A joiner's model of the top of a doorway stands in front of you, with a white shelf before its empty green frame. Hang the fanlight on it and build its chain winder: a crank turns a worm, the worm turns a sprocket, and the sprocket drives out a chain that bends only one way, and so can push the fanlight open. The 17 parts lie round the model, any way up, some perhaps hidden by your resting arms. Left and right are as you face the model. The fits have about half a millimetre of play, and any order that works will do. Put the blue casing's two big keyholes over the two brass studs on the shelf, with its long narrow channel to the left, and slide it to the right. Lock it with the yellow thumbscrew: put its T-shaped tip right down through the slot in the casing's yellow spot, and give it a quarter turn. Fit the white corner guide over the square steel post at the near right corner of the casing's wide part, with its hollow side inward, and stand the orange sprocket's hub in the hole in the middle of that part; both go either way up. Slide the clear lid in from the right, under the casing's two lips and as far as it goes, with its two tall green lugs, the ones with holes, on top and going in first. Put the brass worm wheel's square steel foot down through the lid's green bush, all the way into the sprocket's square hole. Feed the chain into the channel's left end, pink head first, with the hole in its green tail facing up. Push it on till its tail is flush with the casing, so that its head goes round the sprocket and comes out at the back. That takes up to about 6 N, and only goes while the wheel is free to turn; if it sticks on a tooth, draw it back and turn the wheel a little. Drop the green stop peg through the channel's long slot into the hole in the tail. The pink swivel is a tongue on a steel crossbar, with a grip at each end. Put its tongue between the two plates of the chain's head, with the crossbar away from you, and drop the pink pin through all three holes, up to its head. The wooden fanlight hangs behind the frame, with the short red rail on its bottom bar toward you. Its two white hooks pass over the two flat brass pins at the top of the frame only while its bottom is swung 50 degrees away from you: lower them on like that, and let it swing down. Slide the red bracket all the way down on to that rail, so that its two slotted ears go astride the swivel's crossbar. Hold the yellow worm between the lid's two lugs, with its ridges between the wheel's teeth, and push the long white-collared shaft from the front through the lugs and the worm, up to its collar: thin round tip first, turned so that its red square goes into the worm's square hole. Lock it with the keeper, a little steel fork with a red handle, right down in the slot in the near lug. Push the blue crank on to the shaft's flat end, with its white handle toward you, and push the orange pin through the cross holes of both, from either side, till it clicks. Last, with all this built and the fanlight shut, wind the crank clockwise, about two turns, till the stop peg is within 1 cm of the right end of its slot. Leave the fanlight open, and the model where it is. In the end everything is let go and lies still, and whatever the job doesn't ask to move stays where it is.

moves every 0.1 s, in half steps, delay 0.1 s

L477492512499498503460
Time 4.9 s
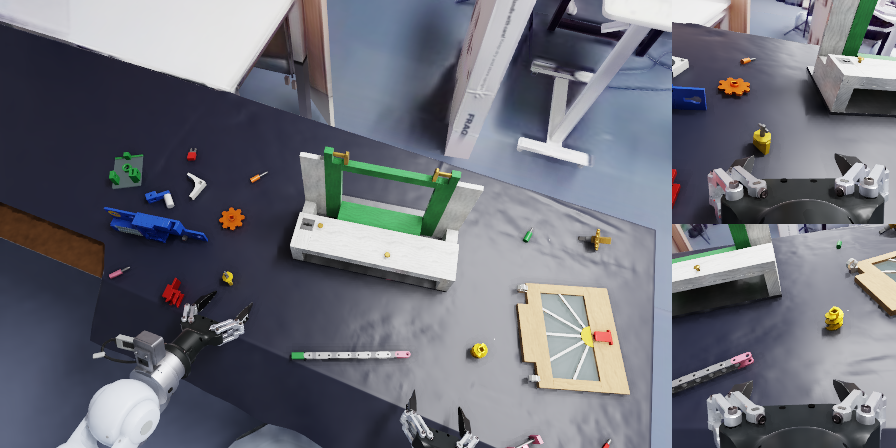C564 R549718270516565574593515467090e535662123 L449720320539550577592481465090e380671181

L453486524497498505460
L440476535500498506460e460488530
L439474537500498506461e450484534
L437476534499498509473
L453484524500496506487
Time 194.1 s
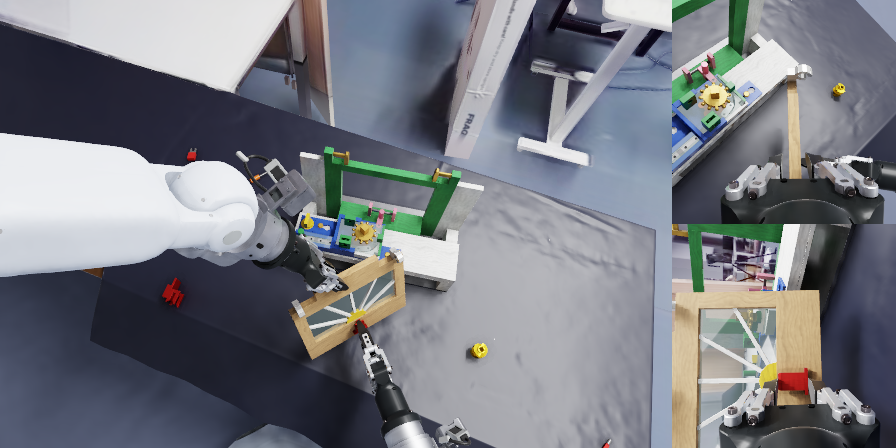C564 R513703301469529591514596474034e608637203 L505672309551586499547470417026e413542277

L503500501500502500475
L503500501500502500475
L502500499500502500485
L500500500500500500489
L500500500500500500489
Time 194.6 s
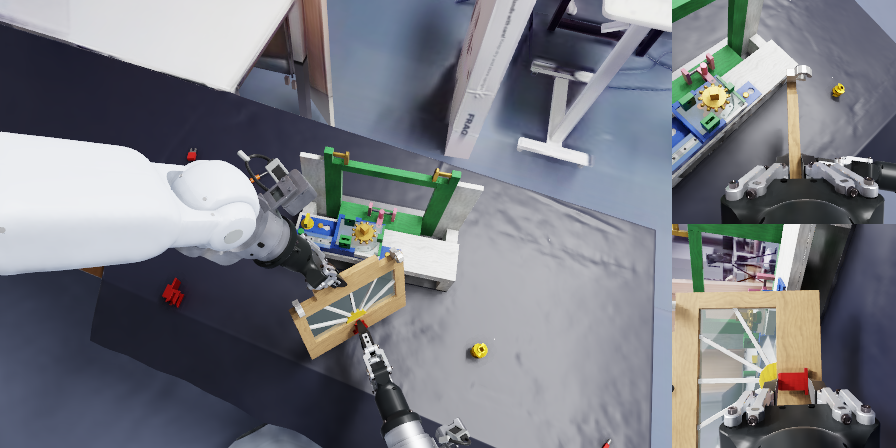C564 R513703301469529591514596474034e608637203 L506672309552586498547470417012e413542278

L500500500500500500489
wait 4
R500500500500500500514
R500500500500500500512
R503498491500500500509
R509500478e502502455
R517492456e505490429
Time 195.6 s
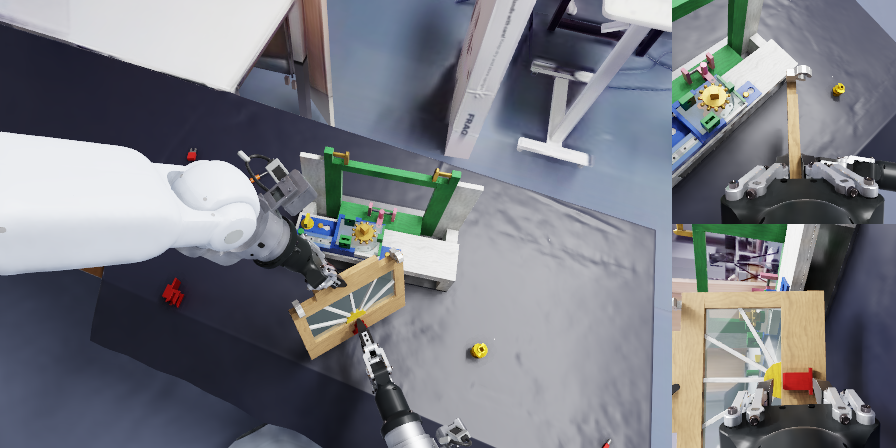C564 R513702300468528591514596476045e609636202 L506672309551586498547470417012e413542278

R524486441
R527482468500494487500
R527478497503486478500
R532472519505486477500 L485472501
R530478520503488478500 L471446501
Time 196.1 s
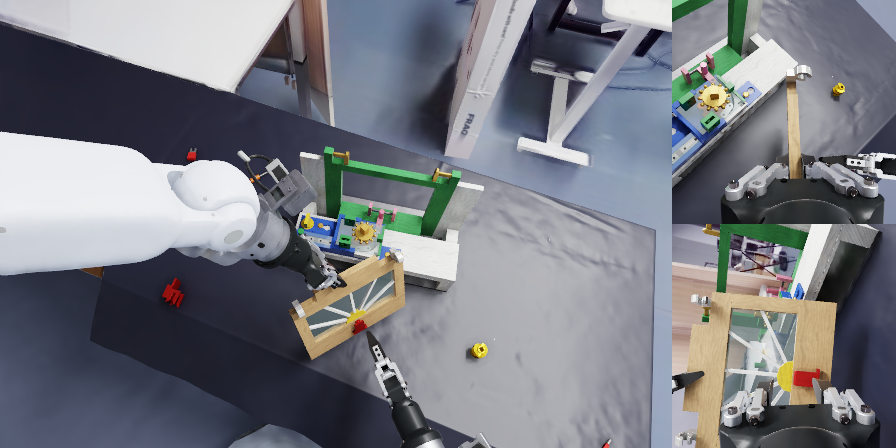C564 R518695295465528589525595480045e611628188 L505671309551586498547470417012e412542277

R527478523506488479500 L467432507
R518486515504494488500e499490477 L480458504
R522488516504494486500e499492477 L488456508504502501490
R523486518502490480500 L486442509507504502490
R530480526506490479500 L490430520508502499490e497472442
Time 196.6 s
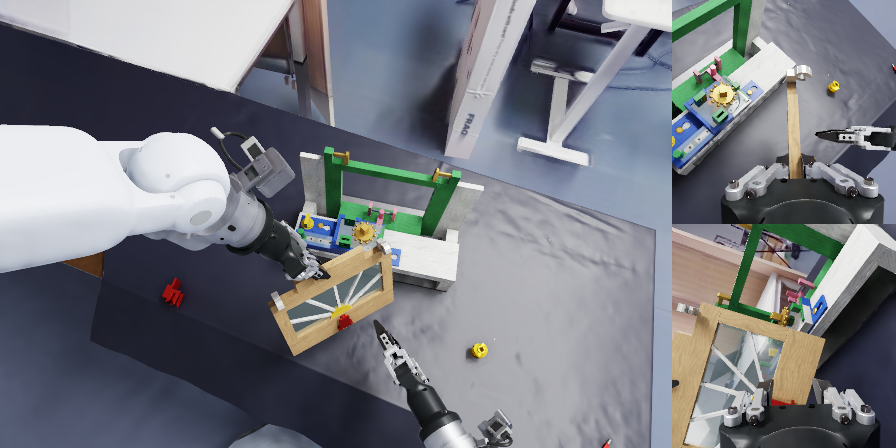C564 R522689299459530586542590488045e611622182 L499659309550587498546472416012e405538268

R530478526506490479500 L499430523511504501490e518468441
R532480525505490477500 L504432530516506505490
R530474526506488479500 L511428534518506504490
R530478526506490479500 L517426530518506502490
R532476527506490479500 L518426530518508502490e530480456
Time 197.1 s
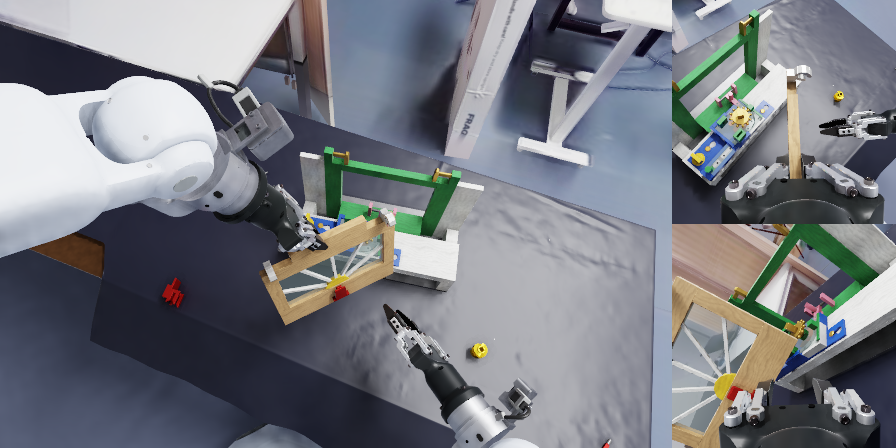C564 R526682305455534583559581499045e610618178 L499642315548588506542483411012e407532256

R530478526506488479500 L518426530516508503490e536480456
R525486519504496486500 L510454524511504502490
R526486521504496486500 L512454530513504502490
R527478523506488479500 L515446533518508504490
R532476527506490481500 L520442533518508502490e525490475
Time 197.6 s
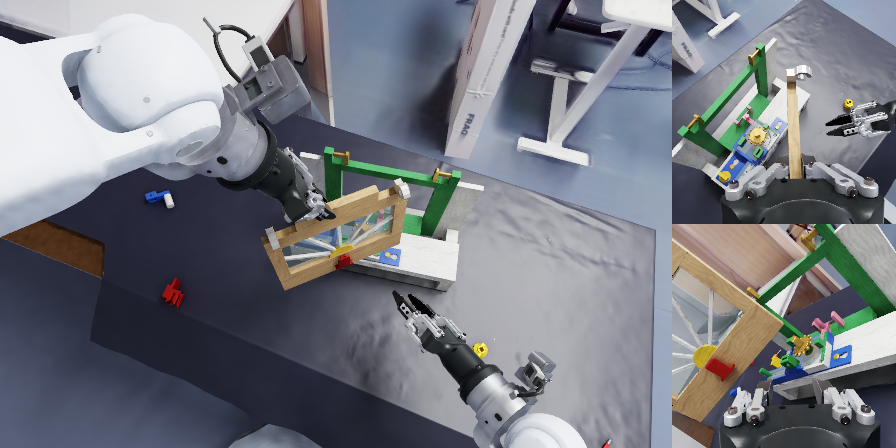C564 R530677310452537579570570510045e610616177 L501629321545588513537495407012e412529249

R534472531508488478500 L523452537522510503490e530492482
R535468535508484472500 L524460551528512508490
R542458543511484469500 L531470555532516506490
R539456542511482469500 L536484556531518504490
R539458542509482470500 L531496555531516504490
